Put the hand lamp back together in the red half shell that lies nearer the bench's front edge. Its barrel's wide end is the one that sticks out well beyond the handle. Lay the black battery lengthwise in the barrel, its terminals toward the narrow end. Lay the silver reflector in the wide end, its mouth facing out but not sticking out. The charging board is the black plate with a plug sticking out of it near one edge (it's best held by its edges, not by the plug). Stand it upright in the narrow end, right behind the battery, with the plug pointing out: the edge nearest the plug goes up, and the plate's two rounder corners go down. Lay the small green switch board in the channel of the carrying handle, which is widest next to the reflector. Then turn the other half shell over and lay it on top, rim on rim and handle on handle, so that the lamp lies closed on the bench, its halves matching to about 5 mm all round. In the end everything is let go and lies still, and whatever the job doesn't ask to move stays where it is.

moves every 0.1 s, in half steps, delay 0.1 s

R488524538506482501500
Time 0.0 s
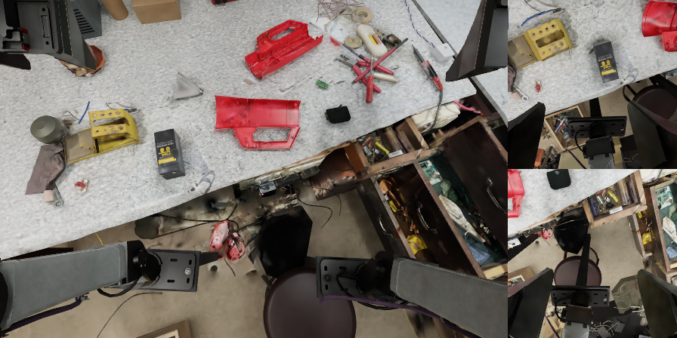C572 R572565303499587549600503497087 L435562311504589545600496499087

R476548573512464501500
R459582605516444500500
R443594625522430500500
R438596631528424501500
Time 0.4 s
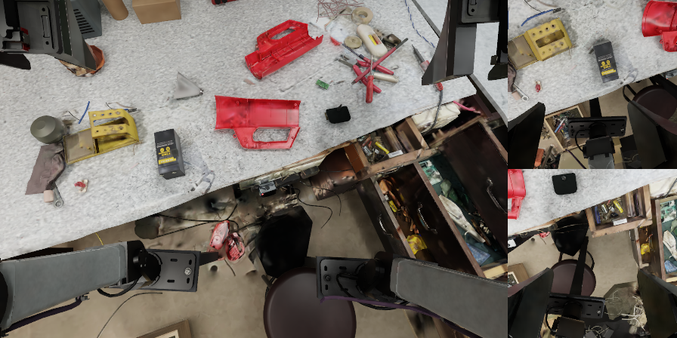C572 R569575310491587549599503512087 L435562311504589545600496499087

R436590634532422501500
R436582632536424500500
R434580630538422500500
R431582626538424502500
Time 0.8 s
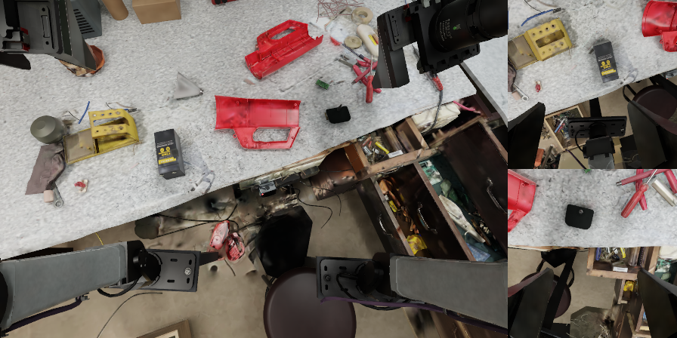C572 R560593326473583549589502546087 L435562311504589545600496499087

R433584622538424502500
R434588614535430504500
R433590604531434505500
R443574583521450506500
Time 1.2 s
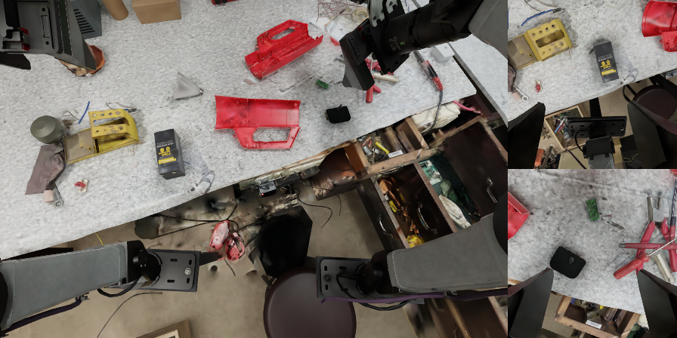C572 R552610343457578546569496572087 L435562311504589545600496499087

R451554568513464505500
R465522546511478505500
R474498535511486505500
R487488513506494503500
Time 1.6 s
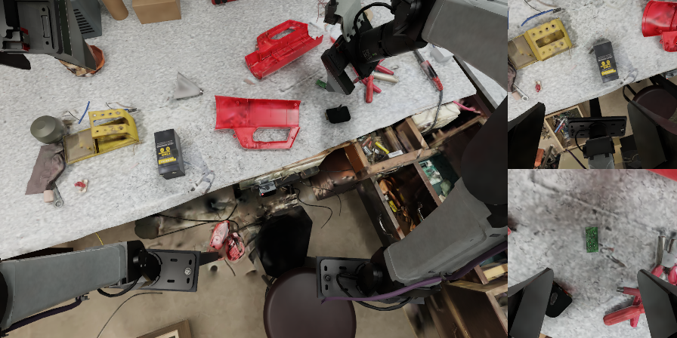C572 R548622350450577540557495582087 L435562311504589545600496499087

R498490502500500500500
R498490502
R498490502
R498490502
R498490502
R498490502
R498492502
R498494500
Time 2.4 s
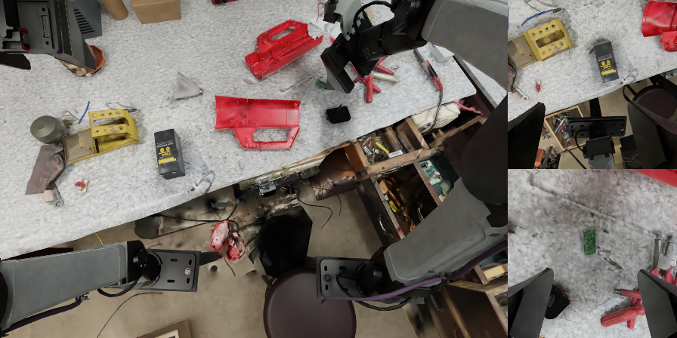C572 R547621351450576541557494582087 L435562311504589545600496499087

hold
R498500496
hold
hold
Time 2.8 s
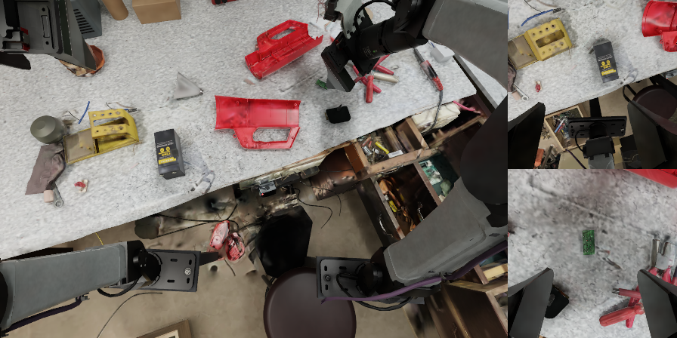C572 R547621351450576541557494582087 L435562311504589545600496499087

R492512501496498502490
R486522504494496503490
R477544509490494503473
R469566509486492504479
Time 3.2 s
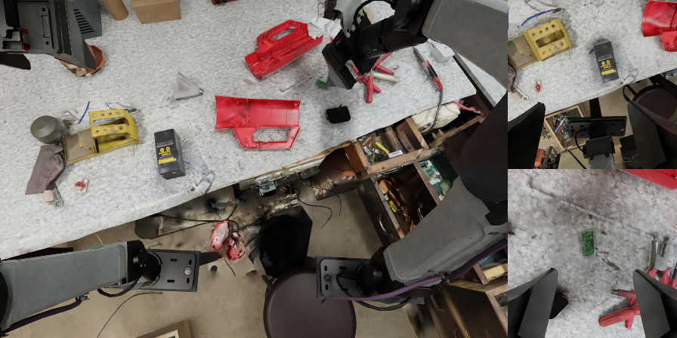C572 R547621352449576540557494582074 L435562311504589545600496499087

R469572507484492502475
R473568507484492502487
R481550506488494503491
R486538504492496503500
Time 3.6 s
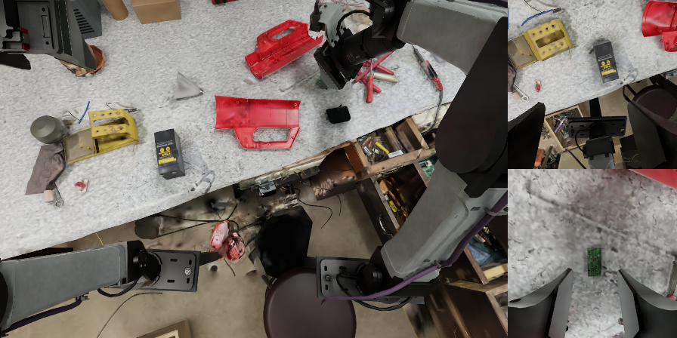C572 R543631353448579532554501584045 L435562311504589545600496499087

R490528497492498503500
R489522495494498503500
R492516499
R494514501498498500500
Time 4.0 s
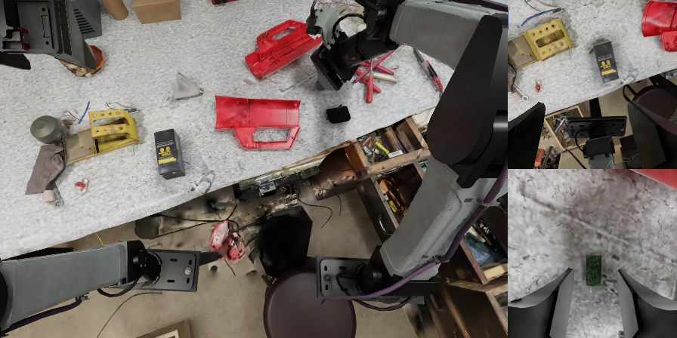C572 R542634354448580531553502585044 L435562311504589545600496499087

R496514500
R496514498
R496514498
R496514498
R496514498
R496514498
R498512498
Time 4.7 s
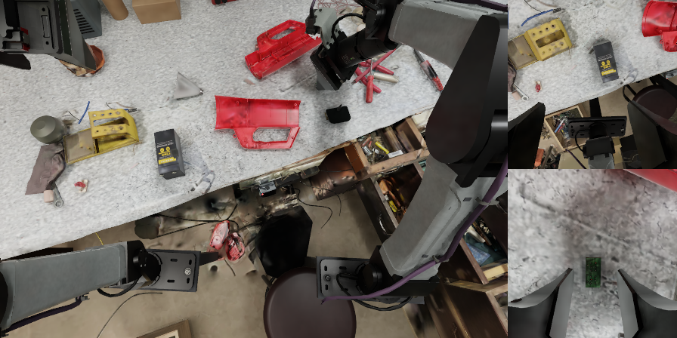C572 R542635354448580530553502585044 L435562311504589545600496499087

R498508500
R500502500
hold
hold
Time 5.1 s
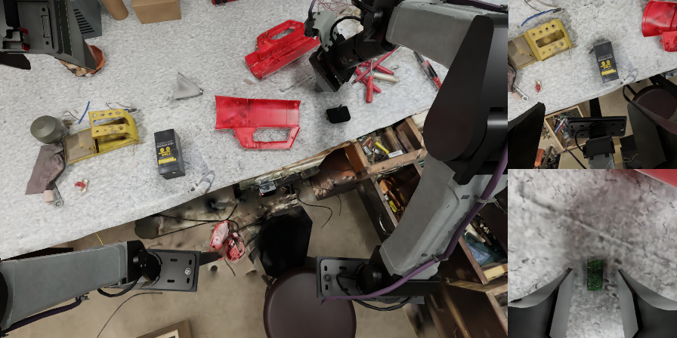C572 R541636354448580529553503585044 L435562311504589545600496499087

R500500500502500502460
R500498500502500502460
R500500500502500502473
R500500500502500502486
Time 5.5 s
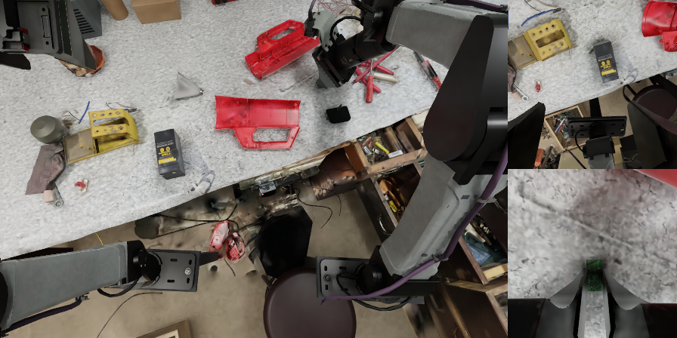C572 R541636354448580529553503585015 L435562311504589545600496499087

R500500500502500502486
R500500500502500502486
R500472504508500501490
R501446508514500500490
R493432491514494498490
R487420473514488496490
R453406453517474492490
R419408436519460490490
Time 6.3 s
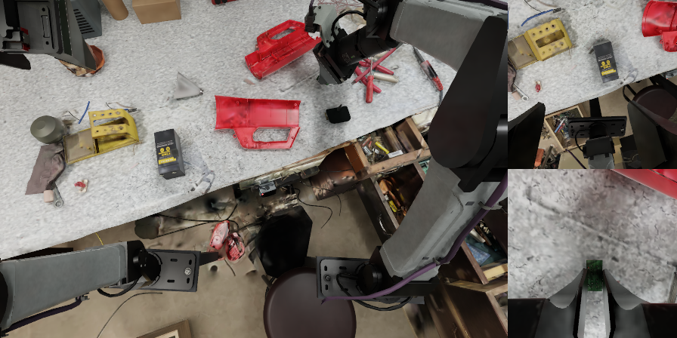C572 R540629353447579532549498587015 L435562311504589545600496499087

R388420418521446488490
R379432409523440485490
R383440406531440487490
R388442412537440488490
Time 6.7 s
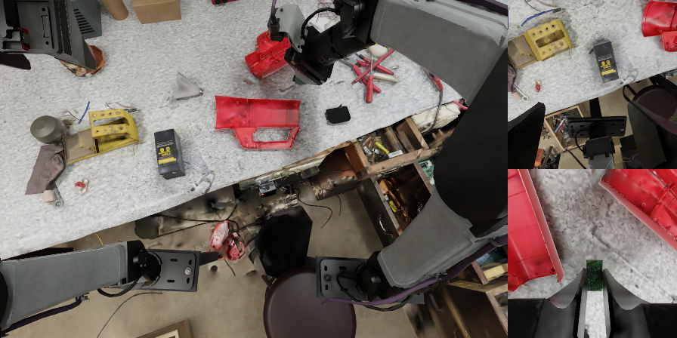C572 R521620343442578525524487596015 L435562311504589545600496499087

R395450407541440489490
R398454409546438493490
R407468402542440495490
R415478399540442498490
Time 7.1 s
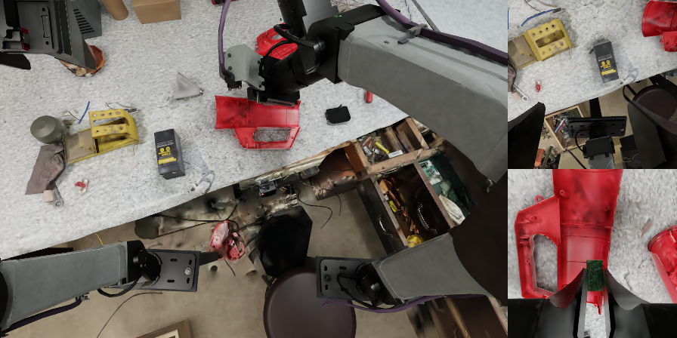C572 R502616325439578515490474596015 L435562311504589545600496499087

R442510428526458495490
R465538458511472493490
R487534491505488493490
R501528506502496496490
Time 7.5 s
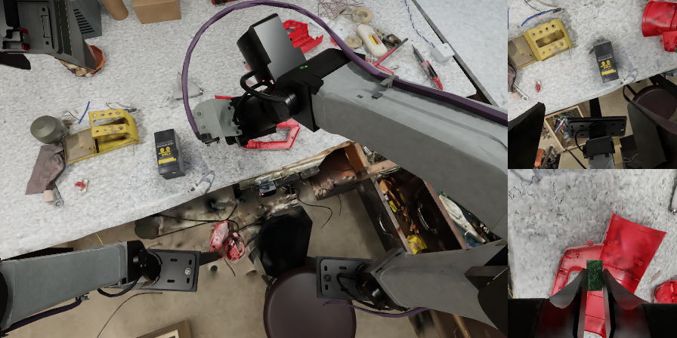C572 R491618311438578506466467588015 L435562311504589545600496499087

R503508510502502498490
R502490514504504502490
R499486512504502502490
R500486514504502502490
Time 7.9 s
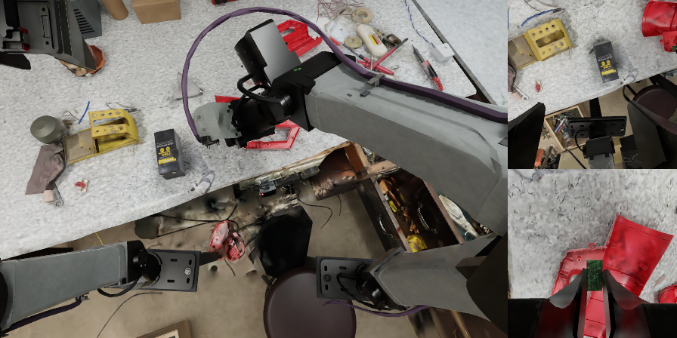C572 R491620311439579505465468588015 L435562311504589545600496499087

R500486514506502501490
R499486512
R499488512
R501488512
R502488514
R502488514
R501488512
R501488512
R501488512
R501488512
R501488512
R500498514500502500490
R498508516498502500490
R496528519494502497490
R502548518487504493490
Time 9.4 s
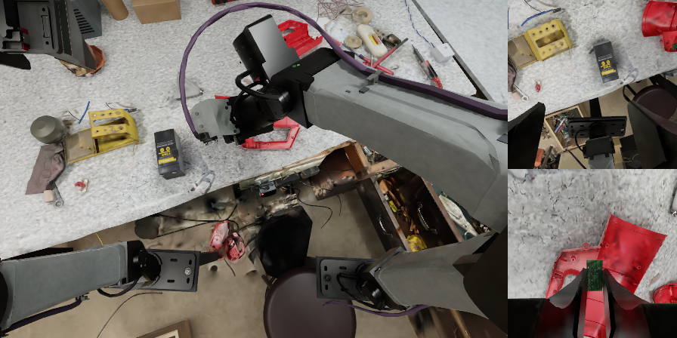C572 R490620313439579505465468588015 L435562311504589545600496499087

R504548516487504493490
R503540512489502495490
R503524506494502497490
R502514504
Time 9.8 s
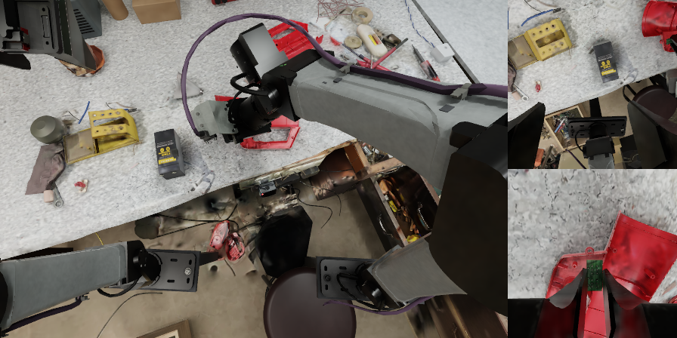C572 R490627315442582501465474590015 L435562311504589545600496499087

R503506506
R503504506
R503504506
R502506504
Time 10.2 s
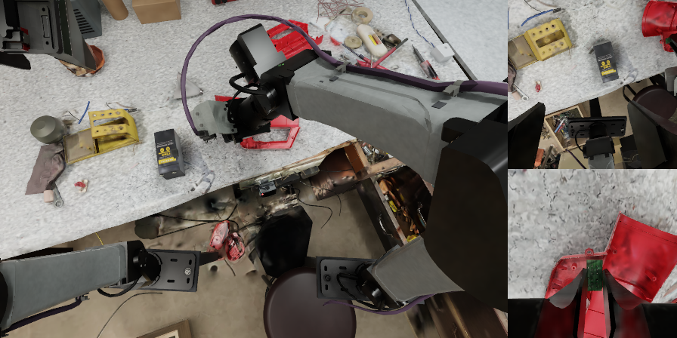C572 R490628315443582501465474590015 L435562311504589545600496499087

R502506504
R504506504
R504506504
R504506504
R504506504
R504506504
R504504502
R502504500
R502504500
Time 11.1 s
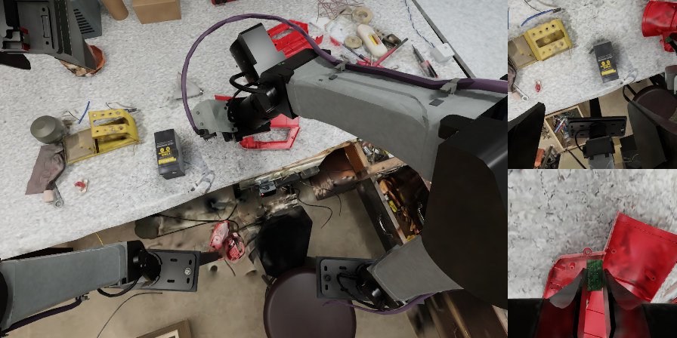C572 R490628315443582501466474590015 L435562311504589545600496499087

hold
R502504500
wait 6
R506514485494500499490
R513528472489500495490
R515534472487500495490
R515540472487500493490
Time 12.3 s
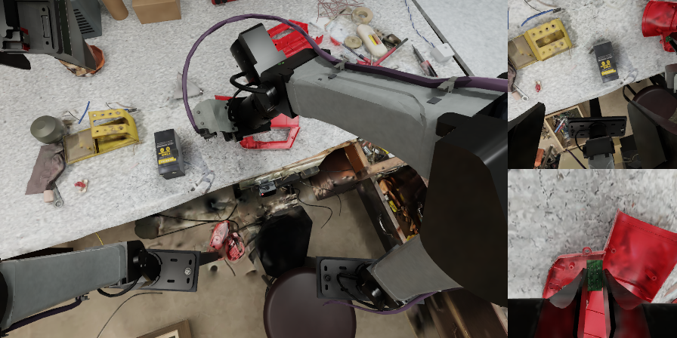C572 R490629316443582501466475591015 L435562311504589545600496499087

R511536475487500495490
R508526479492498497490
R505510489496500498490
R502498498500500500490
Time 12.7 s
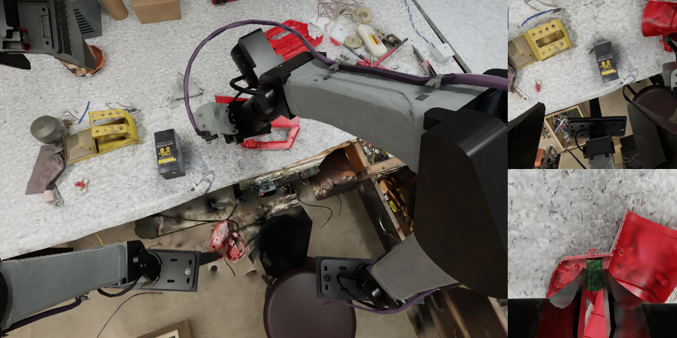C572 R491631315444583499466477591015 L435562311504589545600496499087

R502498498500500500526
R502498498500500500526
R502498498500500500522
hold
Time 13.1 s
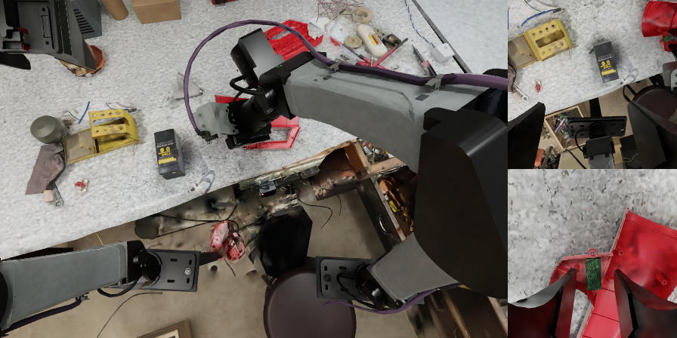C572 R491631315444583499466477591039 L435562311504589545600496499087

hold
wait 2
R498476500504500504500 L506528503496490496500
R496452504511500507500 L515558504491482493500
R504430502515502506500 L526604503479472488500
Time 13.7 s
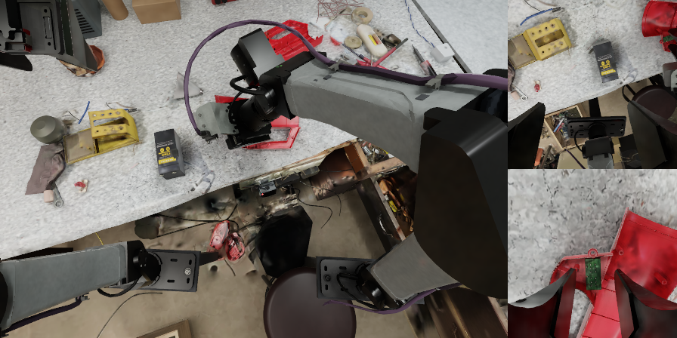C572 R491631315444583499466477591040 L436564311504590543600495501087

R514412498517504506500 L538624502474468487500
R552402494513514495510 L543638503469466489500
R587406490508526483510 L543648505465466492500
R637414487503538470522 L541646504463468496500
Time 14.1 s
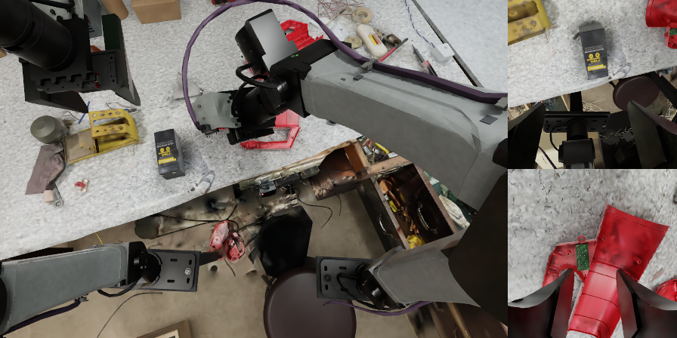C572 R494619316442581507468470590046 L441586310506597525598490514087

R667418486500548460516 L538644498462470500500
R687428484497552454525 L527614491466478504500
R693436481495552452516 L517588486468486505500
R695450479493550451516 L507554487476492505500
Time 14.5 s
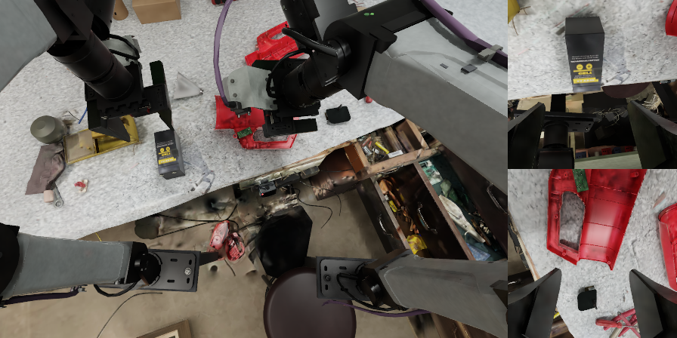C572 R521605317461590521487472595079 L447609309506600503596493527087

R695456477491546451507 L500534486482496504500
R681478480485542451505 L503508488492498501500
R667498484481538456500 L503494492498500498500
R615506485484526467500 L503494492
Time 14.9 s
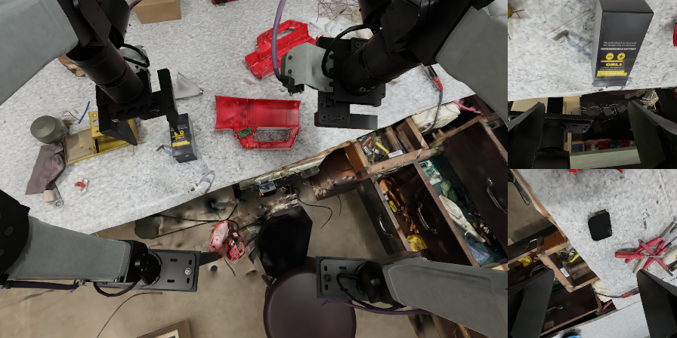C572 R545601317483595524505476597086 L448612309506600499596494528087

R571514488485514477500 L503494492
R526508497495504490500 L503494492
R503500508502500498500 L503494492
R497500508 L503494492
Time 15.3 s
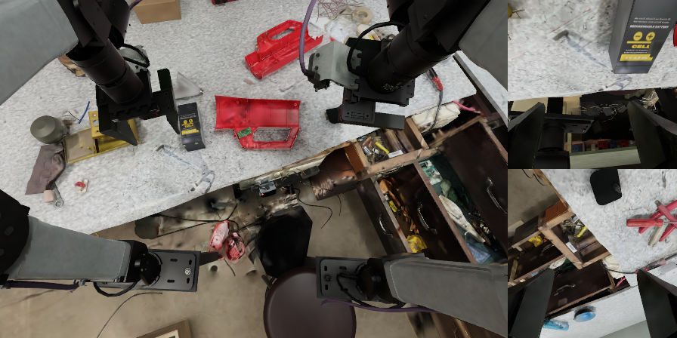C572 R556602316493597521513480597086 L448612309506600499596494528087

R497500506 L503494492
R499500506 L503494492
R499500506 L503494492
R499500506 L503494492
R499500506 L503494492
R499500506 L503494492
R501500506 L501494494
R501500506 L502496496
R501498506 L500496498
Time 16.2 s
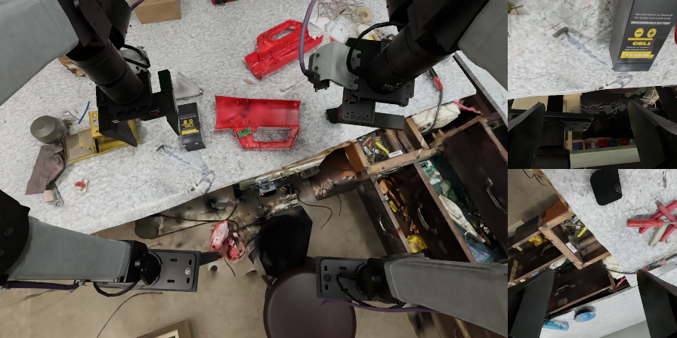C572 R556602316493598521513480597086 L448612308506600498596495528087

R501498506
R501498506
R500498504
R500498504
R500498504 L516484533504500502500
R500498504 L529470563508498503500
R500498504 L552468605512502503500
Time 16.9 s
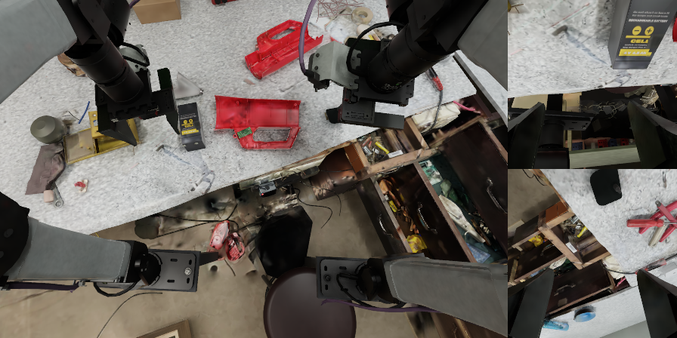C572 R556602316493598521513480597086 L449609310506600501596494528087

R500498504 L562484622509504505500
R502498504 L548524589495504507500
L532552555485504508500
L506558515481500508500
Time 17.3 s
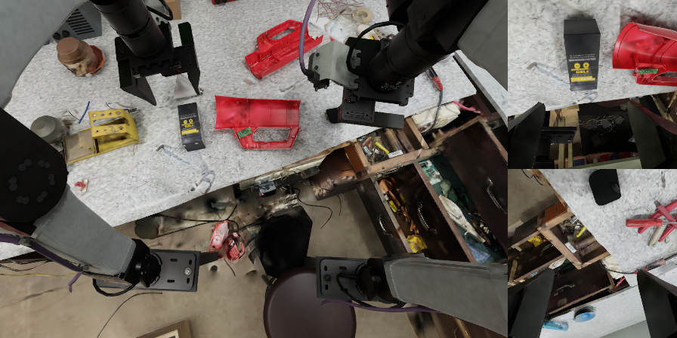C572 R556602316493597521513480597086 L460604328507599508597491523087

L494550503483500508500
L494534501490500505500
L496526502496500500500
L496526504
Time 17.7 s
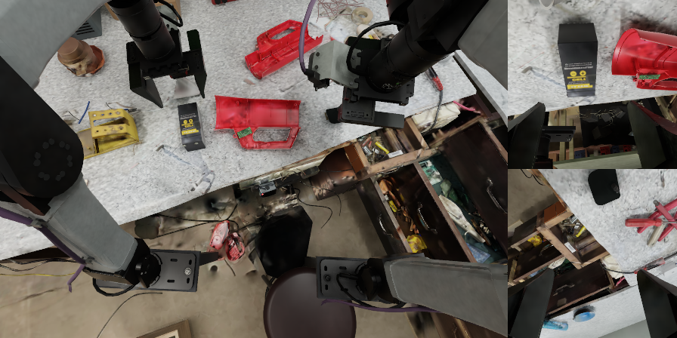C572 R557602316493597521513480597086 L461608329507600503597493523087

L494526505
L494526505
L494526505
L494526505
L496526504
L496524504
L499518506
L499510506
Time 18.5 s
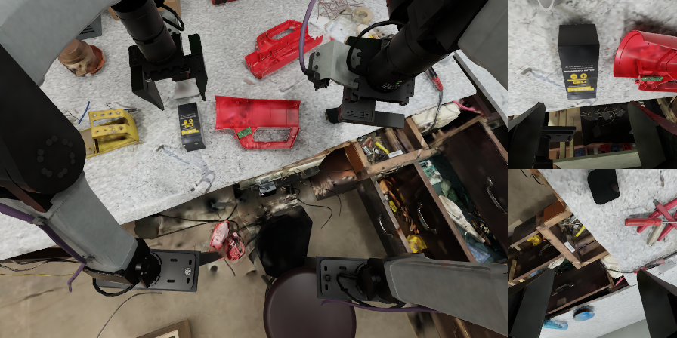C572 R557602316493597521513480597086 L461610328506600501597494523087

L499504506
L498502504
L496502504
L496502504
L498502504
L498502504
L496502504
L496502504
L498502504
L498502504
L498502504
L496514502496500502500
L496528502492500503500
L494548499482500504490
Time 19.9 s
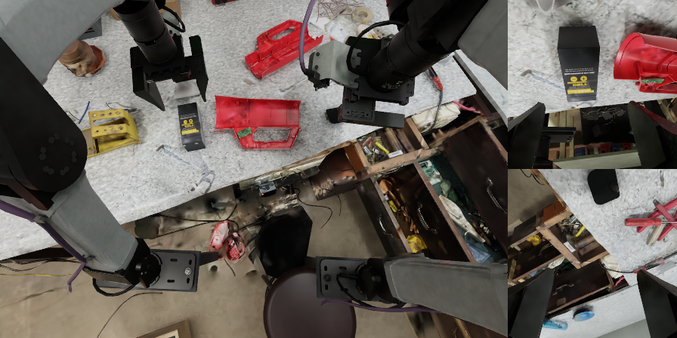C572 R557602316493597521513480597086 L461611328506600500597494524087

L493562495478500504490
L493564493476500505490
L493556491478500504500
L493540493484500504500
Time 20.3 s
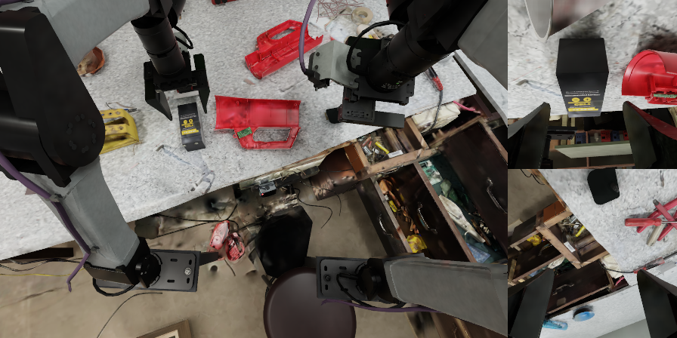C572 R557602316493597521513480597086 L460623327504599486597499524074

L493528493488500503500
L494514497492500503500
L494506497
L496504502498500500500
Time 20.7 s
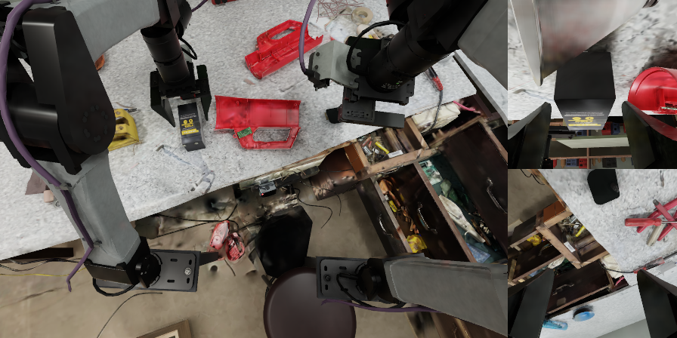C572 R557602316493597521513480597086 L460627326503598482597501524074

L499500506
L499500506
L499500506
L499498506
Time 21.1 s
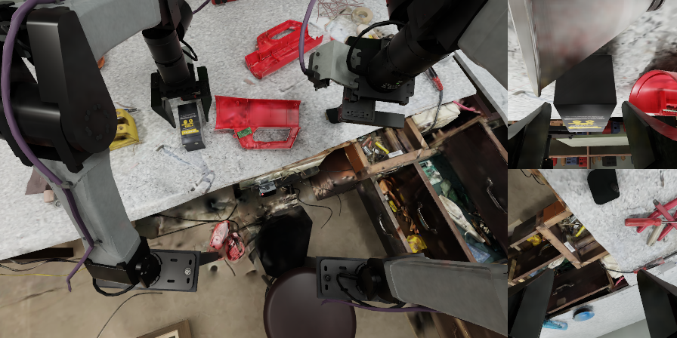C572 R557602316493597521513480597086 L460628326503598481597501524074

L499496508
L499494508
L499494508
L499494506
L499494506
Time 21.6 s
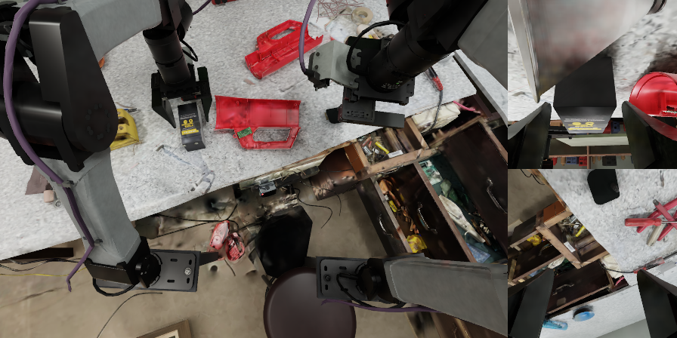C572 R557602316493597521513480597086 L460628326503598481597502524074

L499494506
L499494506
L499494506
L499494506
L498496504
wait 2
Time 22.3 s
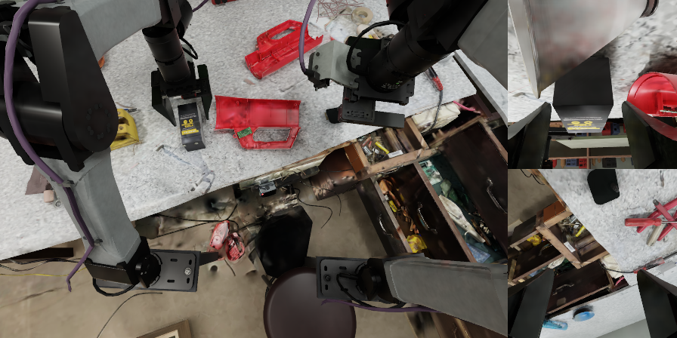C572 R557602316493597521513480597086 L460628327503598482597501524074

L498498496
L498498498
hold
L498498496
L498498496
L498498496
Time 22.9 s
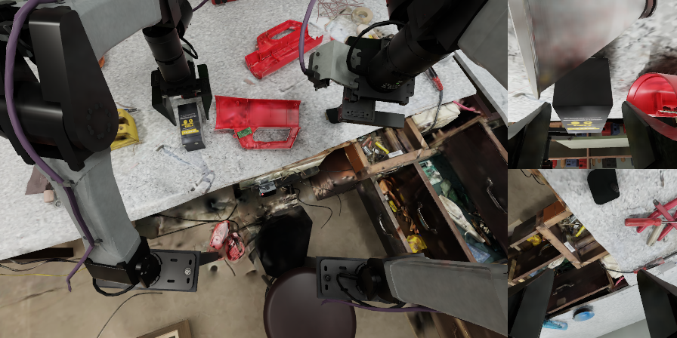C572 R557602316493597521513480597086 L460628328503598482597501524074

L498498496
L498498496500498500460
L498498496500498500460
L498498496500498500460
L500498496500498500460
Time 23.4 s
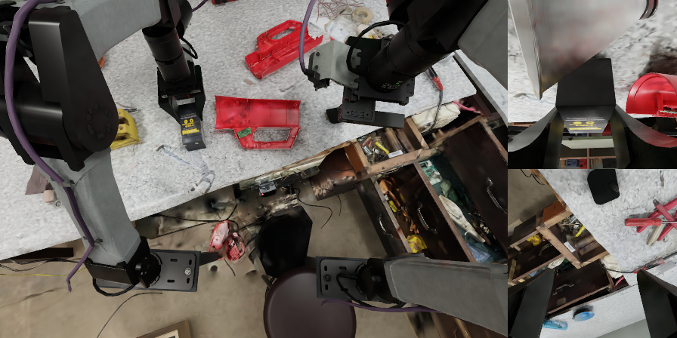C572 R557602316493597521513480597086 L460628328503598482597501524046

L499498494500498500460
L500498496500498500460
L500476496506498499490
L500452498512496499490
L510428481512486497490
L520404462513476495490
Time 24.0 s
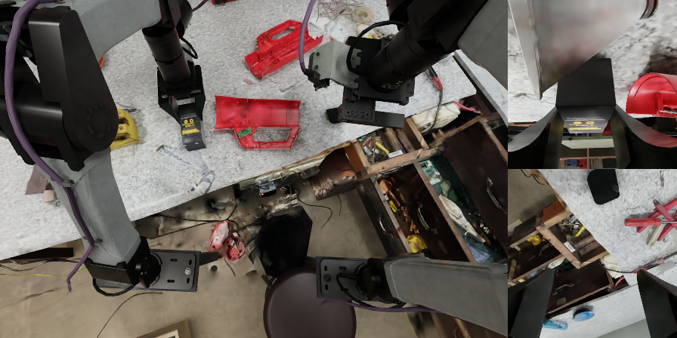C572 R557602316493597521513480597086 L460627328503598483597501525046

L540376445515446494490
L559362433515420492490
L584370441512400485490
L605384444508390479490
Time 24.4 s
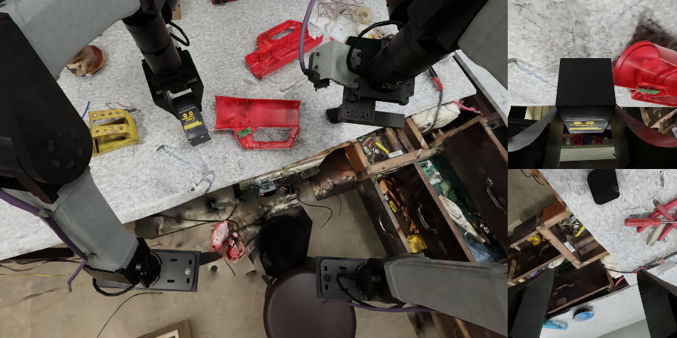C572 R557602316493597521513480597086 L464611324507600497585495552046

L622408477509388469490
L631422506510386463490
L638442531507386457490
L643456555507388453490
